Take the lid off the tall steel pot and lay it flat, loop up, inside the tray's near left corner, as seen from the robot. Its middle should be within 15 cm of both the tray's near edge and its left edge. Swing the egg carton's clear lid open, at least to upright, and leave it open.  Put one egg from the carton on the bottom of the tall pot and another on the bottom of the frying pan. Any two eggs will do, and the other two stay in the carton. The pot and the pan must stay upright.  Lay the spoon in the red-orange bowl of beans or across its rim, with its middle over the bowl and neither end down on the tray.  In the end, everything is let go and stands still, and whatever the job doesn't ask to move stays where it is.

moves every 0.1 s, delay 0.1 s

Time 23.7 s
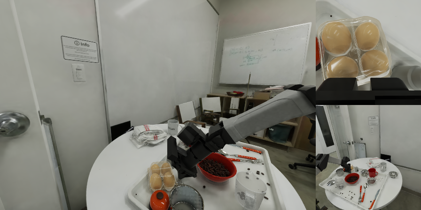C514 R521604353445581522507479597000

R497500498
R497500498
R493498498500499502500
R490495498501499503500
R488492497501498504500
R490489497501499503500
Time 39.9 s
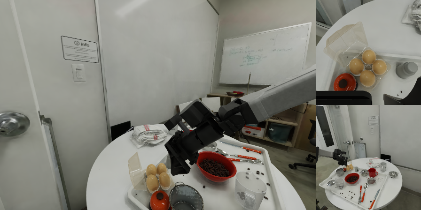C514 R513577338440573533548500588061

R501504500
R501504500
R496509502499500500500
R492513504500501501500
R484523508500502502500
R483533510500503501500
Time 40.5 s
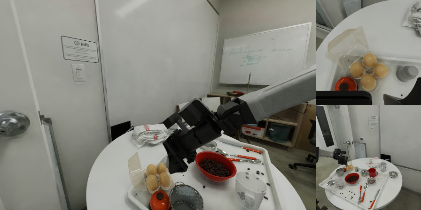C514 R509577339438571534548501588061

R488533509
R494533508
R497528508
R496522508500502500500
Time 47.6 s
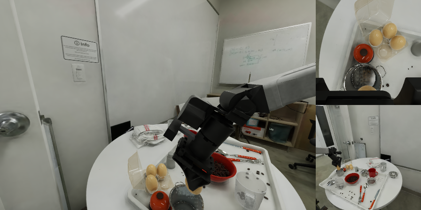C514 R522574320458589518535498594041

R497489497500498503500
R495492501
R497498503
R498501503
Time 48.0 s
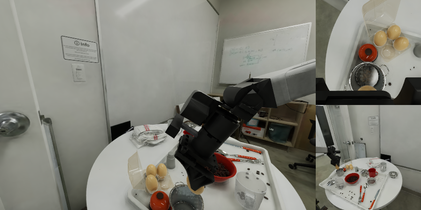C514 R522571318456588516532499595041

R498502502
R498502503
R498502502
R499502502
R499502502
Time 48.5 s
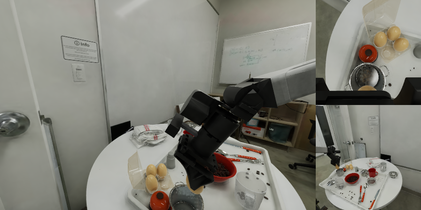C514 R522571318455588516532499595041

R500501502
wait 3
R495506503
R489510504
R484519504
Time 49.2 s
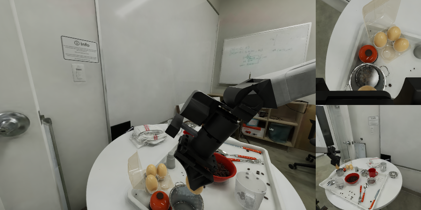C514 R521571318455588516532499595041

R483530505
R494546502499500495500
R502556501499500493500
R505555499499500493500
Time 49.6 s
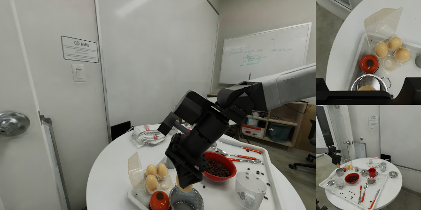C514 R515573319451586517532500595041

R502549500499500496500
R501540500499500497500
R503539500499500497500
R506541499499500496500
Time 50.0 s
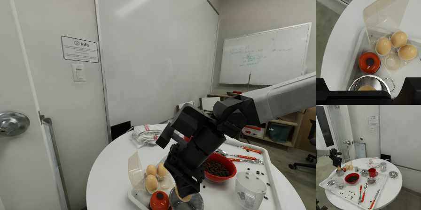C514 R514579319452586517532500595041

R508544499499500495500
R509545498499500494500
R510541498499500494500
R510540498499500494500
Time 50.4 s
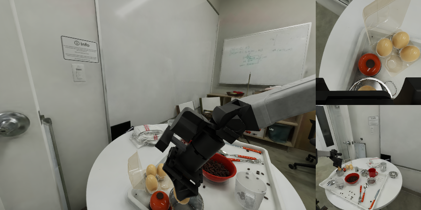C514 R514582320451585517532500595041

R510539498499500494500
R509539498499500494500
R510541498499500494500
R511538499499500494500
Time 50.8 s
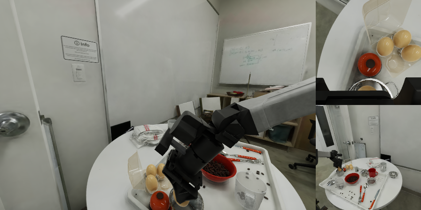C514 R514585320451585517532500595042

R511535499499500494500
R511533499499500494500
R511532498499500494500
R511532498499500494500
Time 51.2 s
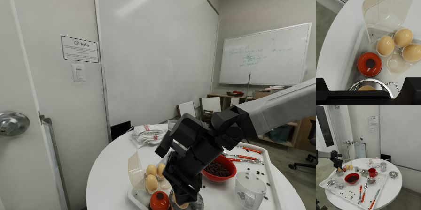C514 R514586320450585517532500595042

R511532498499500493500
R512530498499500493500
R509521499499500495500
R504505500
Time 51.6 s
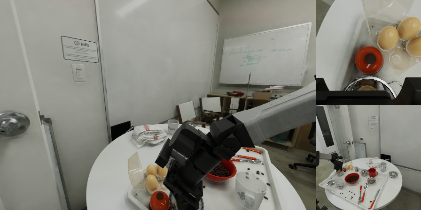C514 R517596319456588516532499595042

R500493500
R499493500
R500493500
R500493500
R500494500
R500494500
R500494500
R500494500
R500494500
R500494500
R500494500
R499495500
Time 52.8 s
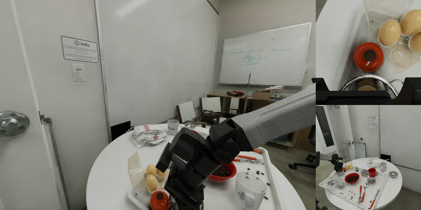C514 R517596319456588516532499595042

R498495501
R497494501
R496495501
R496495500
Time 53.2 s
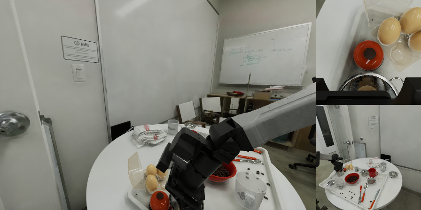C514 R517595319457589516532499595042

R496497501
R497499501
R497499501
R498499500
R497499500500500501514
R498500501500500501512
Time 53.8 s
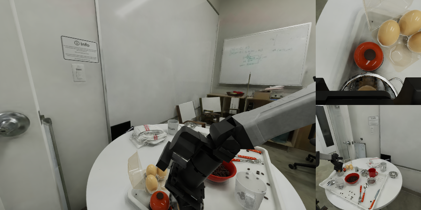C514 R517594319456589516532499595043

R498499501500500501508
R498499500
R498499500
R498499500
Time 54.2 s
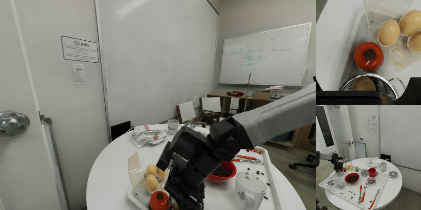C514 R517594319456589516532499595051

R498500500
R494485501501500503500
R490471502501500505500
R489454502501500506500
R489442503501500507500
R492434505502499507500
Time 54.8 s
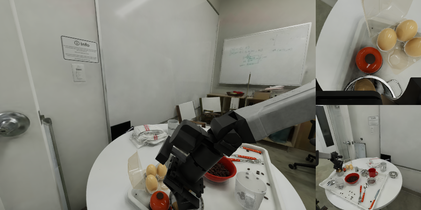C514 R515586319452586517532500595051

R495433508502499506500
R497449520503497507500
R499466531504496508500
R502494541504494508506
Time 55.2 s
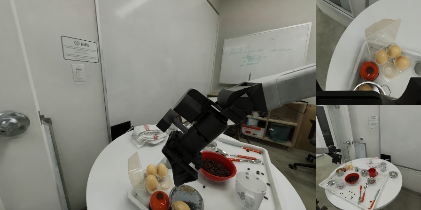C514 R511568322443580518530500595051

R502517545505494508506
R500529538504493507500
R497532533504492508500
R491528528504491510500
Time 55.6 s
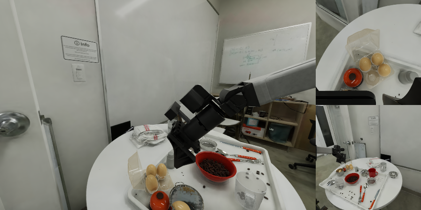C514 R513569338436574520527497596057

R490528525504491510500
R493526516502493507500
R496530515501494505500
R499535512501495503500
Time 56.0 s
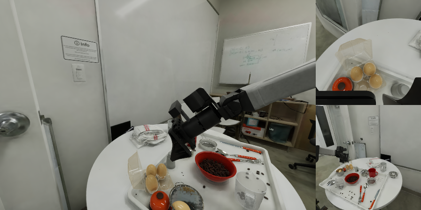C514 R510568345427565520522495597057

R501538511500495501500
R503543511499496500500
R505545509499496498500
R506547506498497497500
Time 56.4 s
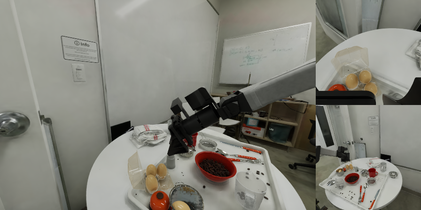C514 R508566350421558520519493598057

R507547504498497496500
R507547503497497496500
R507547504497497497500
R508547505497497496500
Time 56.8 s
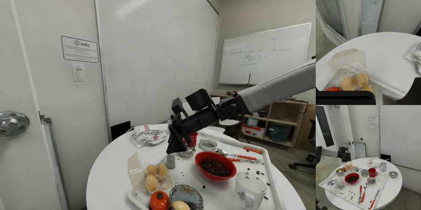C514 R507566352419556519518493598057

R509547503497498495500
R510547500497499494500
R509546497496499494500
R509546495496499494500
